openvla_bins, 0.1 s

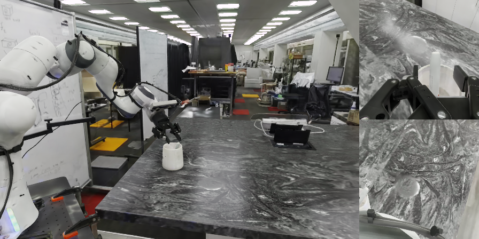R -26 95 1083, 49 65 -58, -83 16 -53, 57. Camera 514, 0 -96 -27

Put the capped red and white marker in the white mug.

122 112 133 127 129 128 254
